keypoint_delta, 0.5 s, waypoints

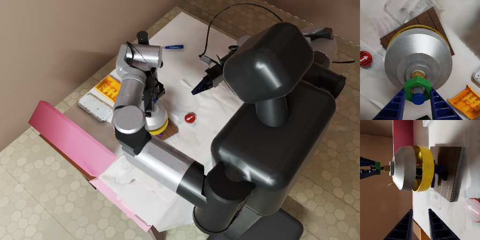R 51 1000 720, -85 33 -41, 22 93 29, 22. L -126 942 624, 0 100 -2, -100 -1 -9, 33. Camera 1153, -1 86 50, 100 1 0

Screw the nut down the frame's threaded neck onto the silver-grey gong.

R500500500501504502499496499 L500513499532500503466500497
